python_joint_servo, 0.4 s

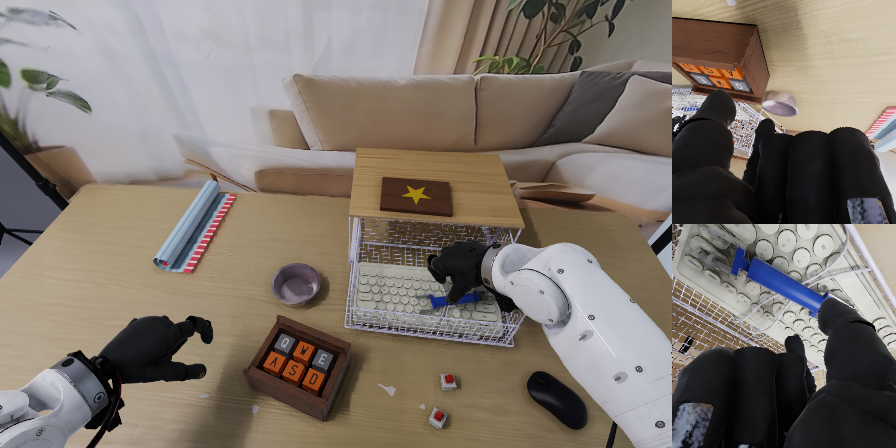R joints -72 -50 68 -92 -54 -18 37, 508 -235 116, -12 32 -94, -99 -12 9, 31, tips -2 -124 208, 9 -161 201, -20 -127 106, -7 -125 94, 13 -116 90. L joints 73 -5 -22 -121 12 11 26, 352 202 150, 4 -71 -71, 100 5 1, 36, tips -22 131 208, -3 173 204, -19 130 105, -5 129 94, 12 123 88. Camera 93 -24 719, 70 1 -72, 1 -100 -1
right.servo_j([-1.264, -0.881, 1.189, -1.598, -0.945, -0.307, 0.647])
right.gripper.move(0.031)
right.move_thumb(-0.002, -0.124, 0.208)
right.move_index(0.009, -0.161, 0.201)
right.move_middle(-0.020, -0.127, 0.106)
right.move_ring(-0.007, -0.125, 0.094)
right.move_little(0.013, -0.116, 0.090)
left.servo_j([1.268, -0.080, -0.386, -2.118, 0.212, 0.191, 0.455])
left.gripper.move(0.036)
left.move_thumb(-0.022, 0.131, 0.208)
left.move_index(-0.003, 0.173, 0.204)
left.move_middle(-0.019, 0.130, 0.105)
left.move_ring(-0.005, 0.129, 0.094)
left.move_little(0.012, 0.123, 0.088)

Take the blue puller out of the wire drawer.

right.servo_j([-1.203, -0.915, 1.141, -1.532, -0.990, -0.318, 0.665])
right.gripper.move(0.034)
right.move_index(0.009, -0.160, 0.201)
